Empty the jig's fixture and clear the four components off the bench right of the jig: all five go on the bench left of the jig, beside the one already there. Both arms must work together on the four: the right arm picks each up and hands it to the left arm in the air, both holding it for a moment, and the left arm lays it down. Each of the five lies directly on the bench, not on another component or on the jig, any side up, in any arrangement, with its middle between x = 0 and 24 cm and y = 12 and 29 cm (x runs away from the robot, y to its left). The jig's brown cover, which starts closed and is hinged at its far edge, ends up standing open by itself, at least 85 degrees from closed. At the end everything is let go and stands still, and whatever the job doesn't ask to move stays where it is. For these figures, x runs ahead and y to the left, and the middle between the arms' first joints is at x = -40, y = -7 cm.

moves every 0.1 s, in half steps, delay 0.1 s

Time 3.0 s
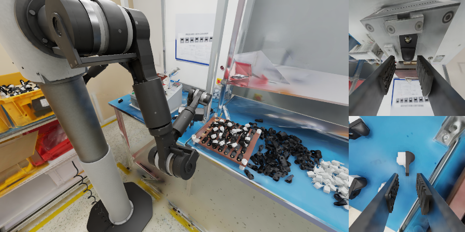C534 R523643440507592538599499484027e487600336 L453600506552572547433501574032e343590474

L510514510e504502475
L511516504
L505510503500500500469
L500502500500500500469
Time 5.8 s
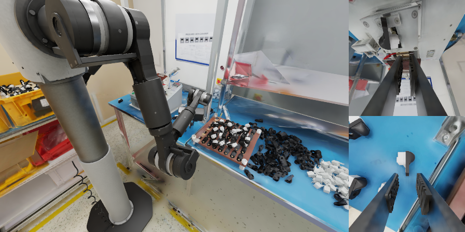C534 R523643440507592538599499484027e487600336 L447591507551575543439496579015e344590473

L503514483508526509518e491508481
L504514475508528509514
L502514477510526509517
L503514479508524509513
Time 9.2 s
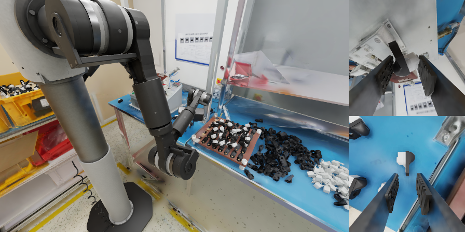C534 R523643440507592538599499484027e487600336 L432596520546580539455483588036e337593472

L416514581494482503490
L419520585494482503490
L428536587492480503490e486508498
L439550585492478503490e489506498
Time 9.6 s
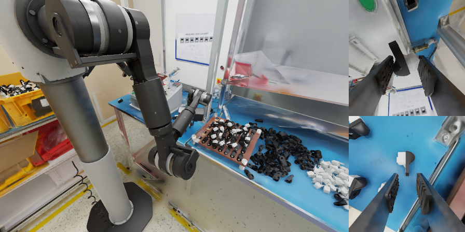C534 R523643440507592538599499484027e487600336 L415601537539583541444486581036e332596474

L458568576490478504490
L472582572490478504490
L488594563492480503490
L501600555493482505490e517496495
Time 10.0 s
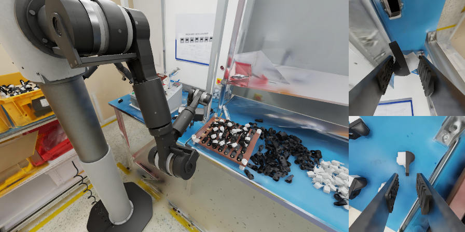C534 R523643440507592538599499484027e487600336 L409619552531586541432490572036e331597475

L514602546493484505490e530492495
L526600534492486501490
L522576525494490501490
L513554518496492503490
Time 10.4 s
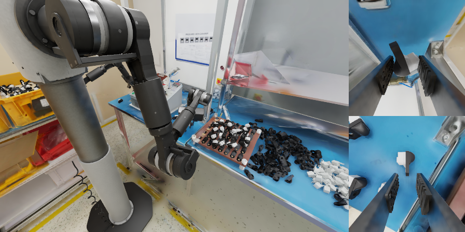C534 R523643440507592538599499484027e487600336 L412639561524589540424491565036e334595476

L508526509
L502504502
hold
hold
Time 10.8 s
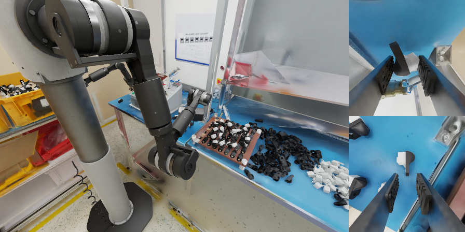C534 R523643440507592538599499484027e487600336 L413642562522589540423491563036e335595477

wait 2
R501520504 L501520506
R500540510500498502500 L500540510
R500538510 L497538509
R499528508 L499530506
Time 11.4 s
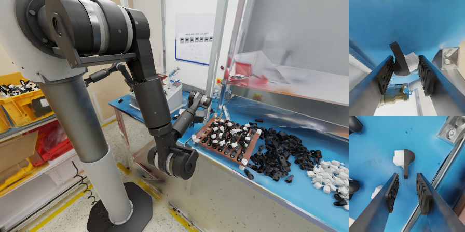C534 R524649442506592538599500484027e486601337 L414648563523589540423491563035e335595477

R499522508 L501524506
R499522508 L501522504
R499512506500500500473 L500512502500500500515e507498495
R498502502500500500473 L498504500500500500515e509498492
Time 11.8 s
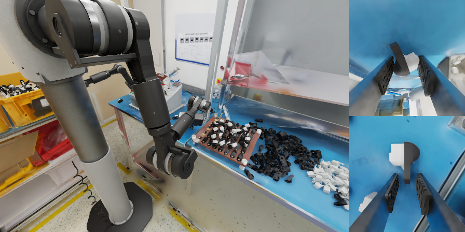C534 R524654443506592538599500484010e485601337 L414652565523589540423491563039e335595478

R498500500500500500490e510498496 L502500498498500500511
R498500500500500500492e510498496
R500500500500500500492
R500500500500500500492
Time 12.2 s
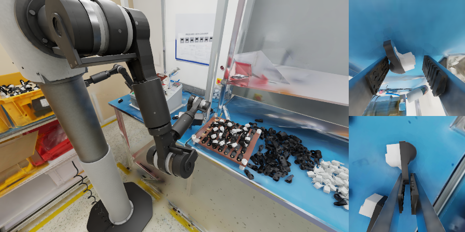C534 R523654443506592538599500484008e486601337 L413652565522589540423491563051e335595478

R499480496 L497486496
R499458492 L497472494
R492442501502494498492 L494458491
R486434511505490495492 L491452485502504500500
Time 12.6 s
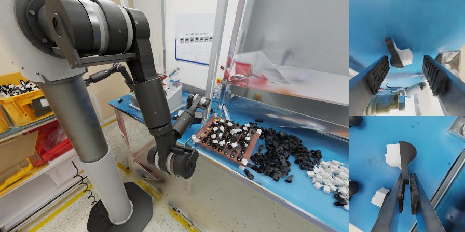C534 R521647442505593538599500487008e487600337 L412646565522589540423491563051e335595476

R469430532510480488492 L481446471509518503500
R457434548513472484492 L468444457513530506500
R450434553514468485492e619446484 L462442444518538509500
R452436551512470486492e733370477 L459442440518540511500
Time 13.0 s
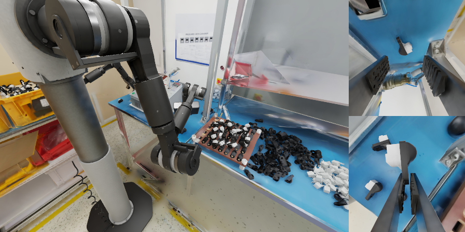C534 R512632452504588548600494503008e499593338 L408633556528586543439482577051e329598471

R466438540508466478492 L474444429518542511500
R467434542510464478492 L488444427520544509500
R461434547513468482493e611382556 L505450422518544509505e470508465
R449440547513466482493 L519456420518542511505e484504468
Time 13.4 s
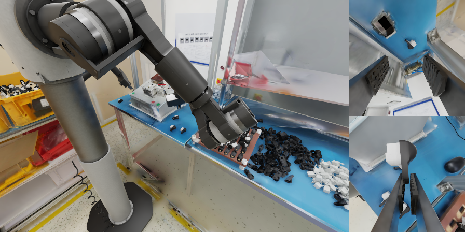C534 R501619461502583556595480526008e532570342 L405621541535582545469465588053e319601465

R445442548513466482493 L530458416518540509500
R437446549513468484493 L535460417518542509500
R423450550515464481493e522452571 L533460419518542509500
R411454550517462481493e510468571 L533458419518540509500
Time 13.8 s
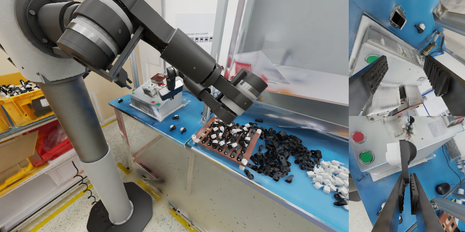C534 R488609471498577564582464545008e540558355 L412611523544579543500452588055e317601462

R397462550519458481493 L535458419518540509505e512496490
R386470548519456481493 L537458419518542509505e518494489
R377482541517458481493 L537458417516542509500
R373488540515460483493 L537456419518542509500
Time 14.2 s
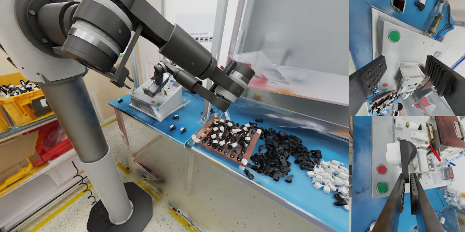C534 R465602482488568573557445561008e537557370 L419604505550578538531443576059e319600461

R376492535515462483493 L533460430517536507500
R384492534515462483493 L530464436515532508500e530492485
R409496526510472488493e475492559 L523474454511524504500e526492475
R436496517507482493493e483486545 L518482464504516501500
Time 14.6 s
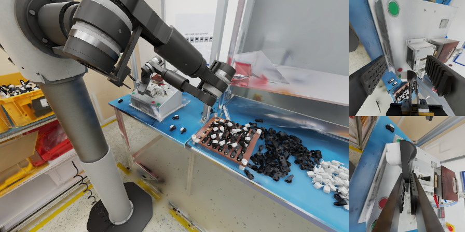C534 R442600489476562575532432566008e530560382 L426596492555576534551437559059e324599461

R471498507504490497493 L507492483502508502500
R494500501 L502496498
hold
hold
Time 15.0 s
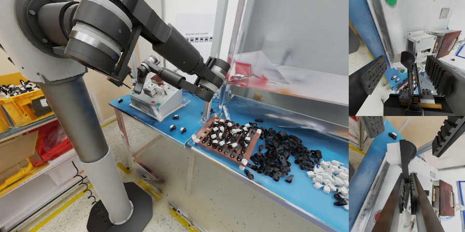C534 R438600490474561575529431566008e529558387 L426595490555576533553437556059e325599459

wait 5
L506510499499494496500
L510520498501488492500
L510524498500494498493
L510524500498500502493
L507510505500500500460e498500490
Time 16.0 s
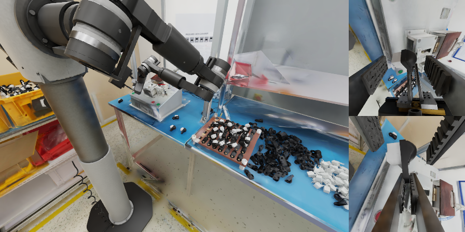C534 R438600490474561575529431566008e529558387 L429599489556574536549435558046e323599457

L500504502500500500460e498500488
L500502498500500500463
L500500500500500500465
L500500500500500500465
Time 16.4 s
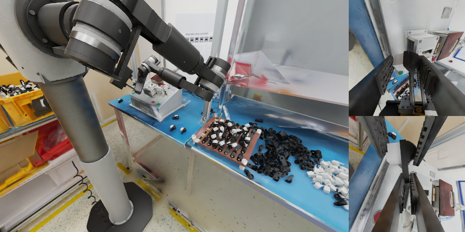C534 R438600491474560575529431566008e529558387 L429599490556574536549435558036e323599457

L500500500500500500465
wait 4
R500500500500500500514
R500500500500500500511
hold
hold
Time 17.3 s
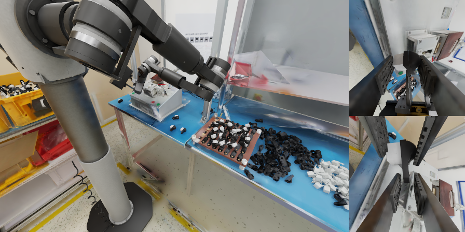C534 R438600491474560575529431566019e530558386 L429599490556574536549435558036e323599457

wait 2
R509488482 L480490503
R520474464 L461482509
R563488467493524509500 L453502545489480494490
R602504477485550521500 L448526578480460487490
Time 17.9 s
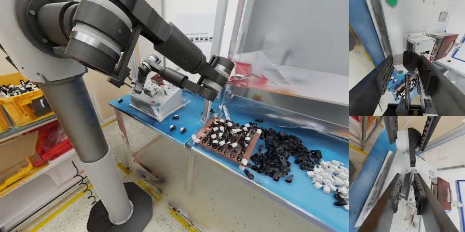C534 R444596485477561575535433565018e533556383 L423597494556574536544436563036e320600456

R620518478480560526500e535468470 L447544594475452486490
R627526483480560524500 L450552600473450486490
R618532476482564523500 L451556604473450486490
R603540462482566525500 L451554604473450484490
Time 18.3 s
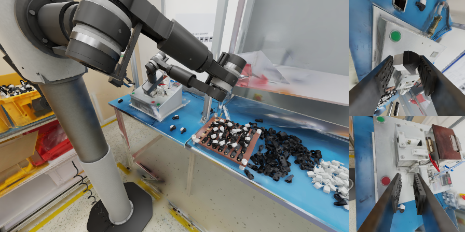C534 R470601481500570571575453546018e538554375 L413607516550575542508447584036e315601453

R575556441480562526500 L452556599473452486490e492504512
R561566429478564528500 L454560599473452486490e497504521
R536576415480564528505 L455560603475450484490
R522584405480564526505 L454564599475448486490
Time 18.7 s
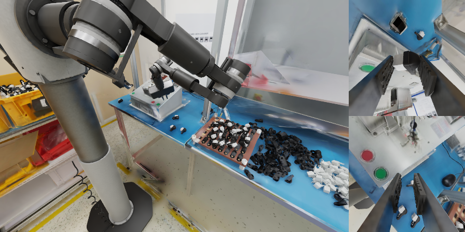C534 R484615466515582556597477507021e538558368 L402620536543579544470467589036e316602454

R516586400478560526500 L457568594473450486490
R513586398480560528500 L461570594473452484490e527498528
R512584401480560526500 L460570590475452486490
R512584401480558524500e493520448 L466564585477454486490
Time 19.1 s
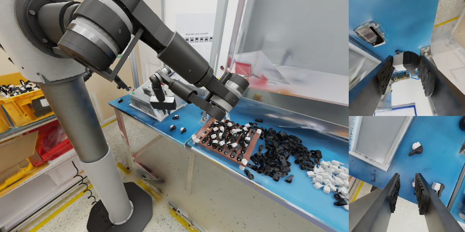C534 R487633445518592534593495464023e535564360 L393636556536583542435489576036e320601459

R510564425485544519500e502506463 L476548565482468489490
R509544448490528512500 L483530543489480494490
R504522475495514505500 L492512524495488497490
R503506491 L499504506
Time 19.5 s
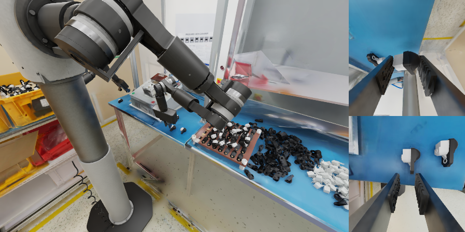C534 R488644432515597522582500443023e534567353 L389643566533585541422500563036e324601464

hold
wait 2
R509518507500498502500 L505514505
R520534511 L508530509502502500490
R519534507 L505530507
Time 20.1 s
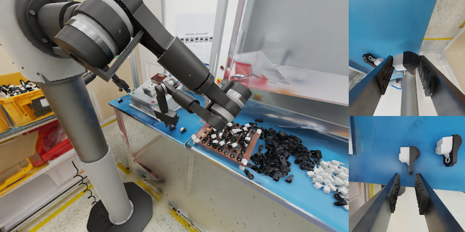C534 R491647434514596522582501443023e534567352 L391646566534585541423500563036e324601464

R511528504 L503526506
R507522505e506492509 L503520506
R505522503e506490511 L503518504
R505512503500498500477 L500512502500500500514e510498496
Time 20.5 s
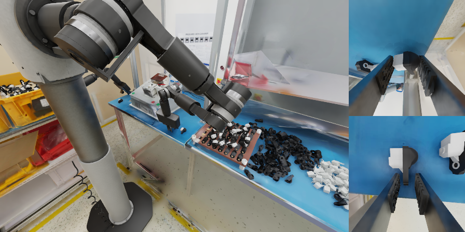C534 R492653434514597521583500444023e534567352 L392651567534585541423500564036e324601465

R500502500500498500477 L498504500500500500514e511498496
R500498500500500500490 L500500500498500500510
R500500500500500500491
R500500500500500500491
